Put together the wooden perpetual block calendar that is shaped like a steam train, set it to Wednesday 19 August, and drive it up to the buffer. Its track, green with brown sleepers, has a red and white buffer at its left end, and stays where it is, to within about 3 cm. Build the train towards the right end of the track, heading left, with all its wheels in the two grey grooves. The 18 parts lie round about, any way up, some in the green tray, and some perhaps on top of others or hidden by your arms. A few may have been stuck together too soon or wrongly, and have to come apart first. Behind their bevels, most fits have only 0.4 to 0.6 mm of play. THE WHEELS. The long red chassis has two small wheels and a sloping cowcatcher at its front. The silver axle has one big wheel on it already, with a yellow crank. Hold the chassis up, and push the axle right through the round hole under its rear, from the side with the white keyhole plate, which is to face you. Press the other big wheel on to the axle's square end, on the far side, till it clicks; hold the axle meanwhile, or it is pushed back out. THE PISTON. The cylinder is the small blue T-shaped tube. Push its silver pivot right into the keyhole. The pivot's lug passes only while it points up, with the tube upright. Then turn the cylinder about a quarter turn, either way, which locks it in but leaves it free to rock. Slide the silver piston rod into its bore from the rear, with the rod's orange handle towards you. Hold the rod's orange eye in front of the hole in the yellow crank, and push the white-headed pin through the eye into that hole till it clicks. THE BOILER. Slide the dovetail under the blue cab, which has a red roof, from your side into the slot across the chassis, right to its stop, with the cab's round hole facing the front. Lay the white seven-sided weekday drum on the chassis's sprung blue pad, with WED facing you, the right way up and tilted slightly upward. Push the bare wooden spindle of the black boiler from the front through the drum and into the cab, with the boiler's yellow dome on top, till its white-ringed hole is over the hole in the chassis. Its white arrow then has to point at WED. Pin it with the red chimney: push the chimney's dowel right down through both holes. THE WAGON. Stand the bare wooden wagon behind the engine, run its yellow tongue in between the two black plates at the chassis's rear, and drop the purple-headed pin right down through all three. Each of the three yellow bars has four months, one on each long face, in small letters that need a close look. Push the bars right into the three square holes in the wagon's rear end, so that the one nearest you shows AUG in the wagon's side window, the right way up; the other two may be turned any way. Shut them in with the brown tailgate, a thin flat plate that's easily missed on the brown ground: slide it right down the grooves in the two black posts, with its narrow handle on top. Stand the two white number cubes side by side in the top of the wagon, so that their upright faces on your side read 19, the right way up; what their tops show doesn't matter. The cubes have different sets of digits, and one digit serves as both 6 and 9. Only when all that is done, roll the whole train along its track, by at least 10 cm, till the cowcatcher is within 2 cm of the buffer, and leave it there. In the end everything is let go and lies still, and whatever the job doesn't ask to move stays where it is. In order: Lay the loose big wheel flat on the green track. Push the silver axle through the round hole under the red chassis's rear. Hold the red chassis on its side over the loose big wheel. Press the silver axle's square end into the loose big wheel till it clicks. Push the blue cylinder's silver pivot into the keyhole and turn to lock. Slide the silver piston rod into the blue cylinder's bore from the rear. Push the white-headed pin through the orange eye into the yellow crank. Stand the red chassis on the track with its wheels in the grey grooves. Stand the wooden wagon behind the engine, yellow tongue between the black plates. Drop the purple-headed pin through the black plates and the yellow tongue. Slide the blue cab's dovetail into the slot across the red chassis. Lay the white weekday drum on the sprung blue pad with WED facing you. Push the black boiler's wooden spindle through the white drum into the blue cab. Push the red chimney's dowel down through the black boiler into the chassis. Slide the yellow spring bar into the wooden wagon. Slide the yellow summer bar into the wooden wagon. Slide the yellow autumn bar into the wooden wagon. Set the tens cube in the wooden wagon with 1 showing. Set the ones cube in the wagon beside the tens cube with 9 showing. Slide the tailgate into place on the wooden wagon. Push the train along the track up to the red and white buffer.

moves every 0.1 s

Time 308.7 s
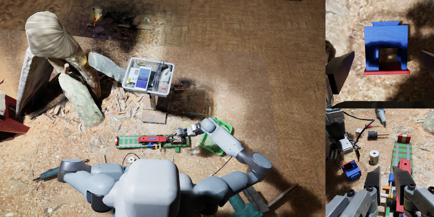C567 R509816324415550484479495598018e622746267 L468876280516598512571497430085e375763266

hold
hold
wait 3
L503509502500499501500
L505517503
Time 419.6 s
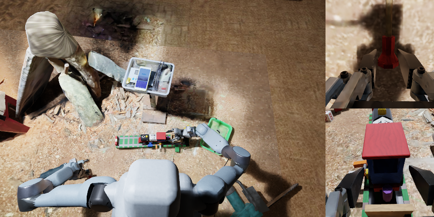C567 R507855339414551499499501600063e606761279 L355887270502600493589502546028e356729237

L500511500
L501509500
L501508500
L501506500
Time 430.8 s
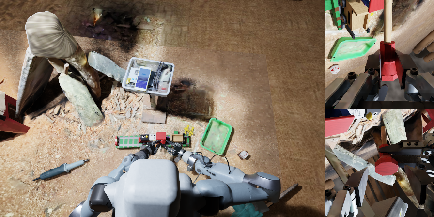C567 R504816319421527555439449439051e628743244 L498824321558557558473446580018e397781209

R494502504
R493502504
R495502504
R497501502
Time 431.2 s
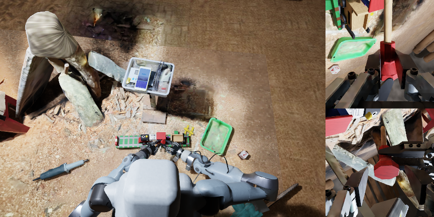C567 R501817320421527555439449439051e627745246 L498824321558557558473446580018e397781209

hold
R499500500500500500460
R498500500500500500460
R499500500500500500460
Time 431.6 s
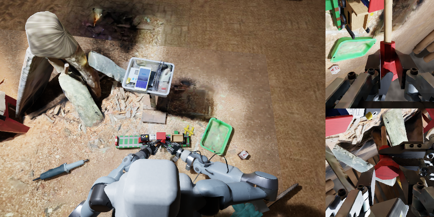C567 R501817321421527555439450439031e627746246 L498824321558557558473446580018e397781209

R499500500500500500470
R500500500500500500470
R500500500500500500470
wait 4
L500500500500500500514
L500500500500499500514
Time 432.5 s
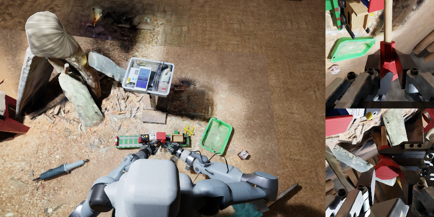C567 R501817321421527555439450439031e627746246 L498824321558557558473446580022e397781209

L500500500500500500512
hold
hold
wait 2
L496496495
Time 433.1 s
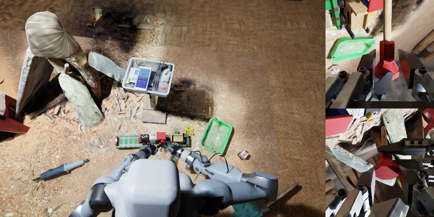C567 R501817321421527555439450439031e627746246 L498824321558557558473446580030e397781209

L492492491
L488488487
L485485485
L490490490
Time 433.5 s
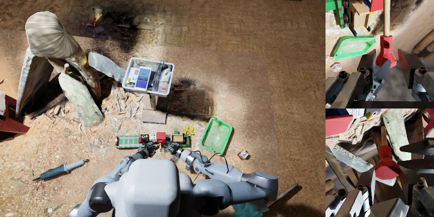C567 R501817321421527555439450439031e627746246 L493820316559557558473446580030e392776205

L497496496
hold
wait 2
R486501506493504499490 L489494494501501501500
R473502512487507498490 L479489489502503503500
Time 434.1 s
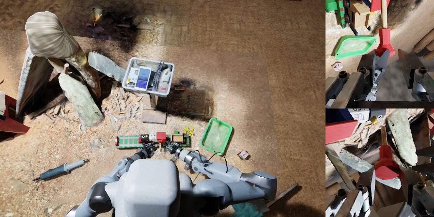C567 R499820323425534557435447446031e626748247 L490818314559557558475445580030e389772204

R475493508492503501490 L484491492502502503500
R476495509493500497490 L481496499503505505500
R474503513489499492490 L473500502505509509500
R473492512493498496490 L475501504504507508500e486486502
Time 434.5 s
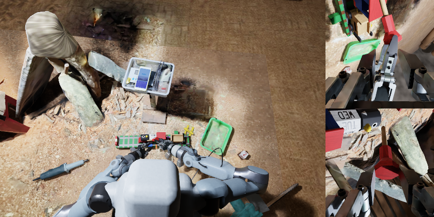C567 R488820327427546551432443454031e621755255 L481816314559559556487439578030e380763205

R477493513495495494490 L476501502504508508500e488485501
R476502512493492488490 L469500503505511510500
R472496517497491487490 L461502505506512513500
R475495517499491486490 L461502505506512513500
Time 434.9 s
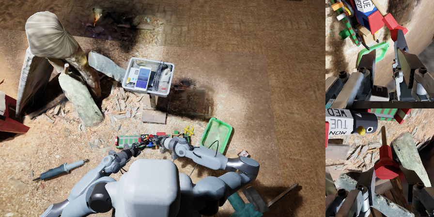C567 R479820331432562539428451451031e613760268 L470815316559563551508433573030e372754208

R478499513500491485490 L461503503506512513500e483473503
R479497514501491485490 L461503504506512513500e488476500
R481500511502491485490 L460503504506511512500
R483500510503491486490 L460502505506511513500
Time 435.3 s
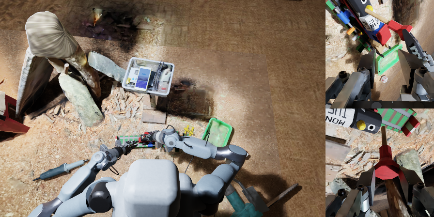C567 R471820335442575531426468441031e600762285 L455815317557568546532429563030e366743209

R485502508503492486490 L460503505506511513500
R486501508504493486490e470479544 L461502505506512512500
R491500504503496492490e484474535 L474502503503506507500
R495501506504496492490 L476502504503505507500
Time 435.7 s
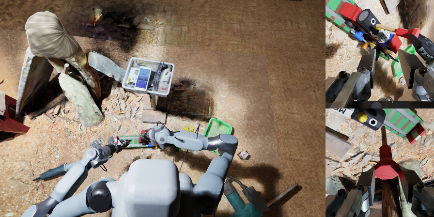C567 R466820338452582530427482434032e590757299 L443815319554572544550431552030e363736209

R497504504503496491490 L477501502503508508500
R492501503503496493490e480478525 L475501504504507508500
R497502502501498496490e489473522 L484501503502503504500
R499502504502498495490 L488501502501502503500
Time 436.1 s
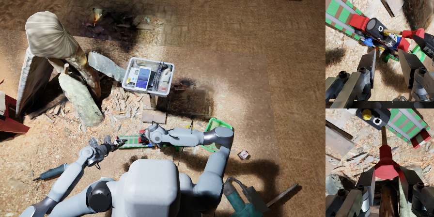C567 R464821339458585531429490430032e584749307 L437815320552575542559433545030e363734209

R498502503502498495490 L487501501502503504500
R496501500501498496490e488479516 L487501502502504504500e495486504
R499502501501498497490e490474516 L489501501501503503500e493483506
R500501504502498496490 L489501501501502503500
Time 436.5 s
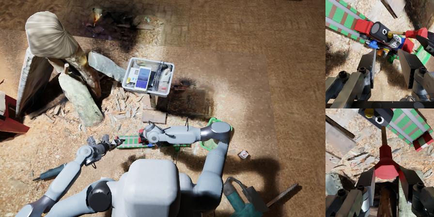C567 R463821339462587531430495428032e580743312 L433815321550576542565435540030e361730210

R500502502501499497490 L490501500501502503500
R498501500501499497490 L491501501501502503500e496489503
R499502501501499497490e489480511 L491501502501502502500e495487505
R499501500e492481510 L493502501
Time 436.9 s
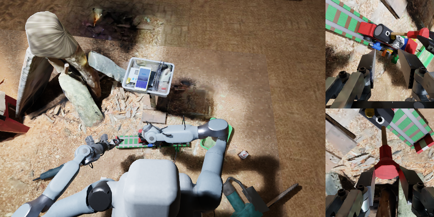C567 R461821339464588532431498427032e577739315 L430815321549577541568436537030e360727211

R502501502 L496502500
R502502500
R501502500
R501502500
R501502500
hold
R501501499
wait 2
R501504499
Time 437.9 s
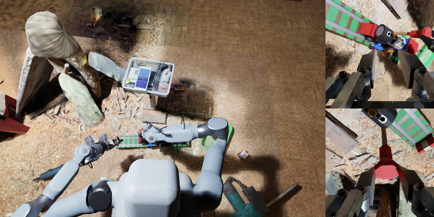C567 R462821340465588532431499427032e576737316 L430815321549577541568437537030e360727211

R502507498
R502507498
R503507499e500492503
R503507499e500490503
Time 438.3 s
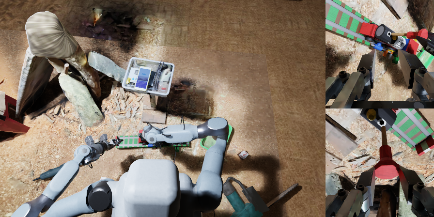C567 R462824339464588532431499427032e576737316 L429815321549577541568437537030e360727211

R503505500501500500490
R501505499
R501507498
R502507497
